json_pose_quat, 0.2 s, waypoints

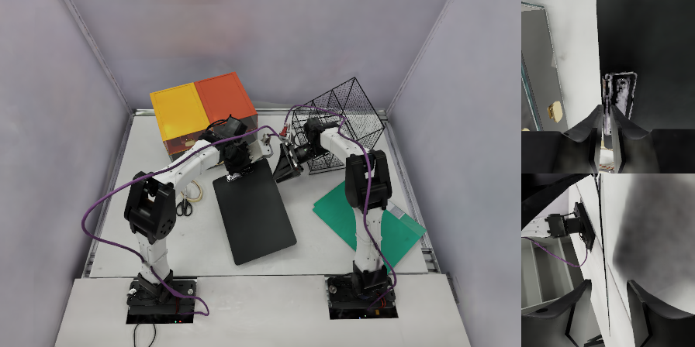R 344 -58 134, -21 89 -41, 26 -35 -90, 39. L 385 70 123, 29 -37 -88, -94 -30 -18, 6. Camera -162 9 970, 53 -1 -85, -2 -100 0
{"right": {"position": [0.344, -0.058, 0.134], "rotation": [0.545, -0.821, -0.169, 0.015], "gripper": 0.039}, "left": {"position": [0.385, 0.070, 0.123], "rotation": [0.060, 0.770, -0.590, 0.235], "gripper": 0.006}}

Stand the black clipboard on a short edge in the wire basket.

{"right": {"position": [0.349, -0.039, 0.131], "rotation": [0.542, -0.822, -0.176, -0.003], "gripper": 0.038}, "left": {"rotation": [0.058, 0.773, -0.589, 0.229], "gripper": 0.000}}
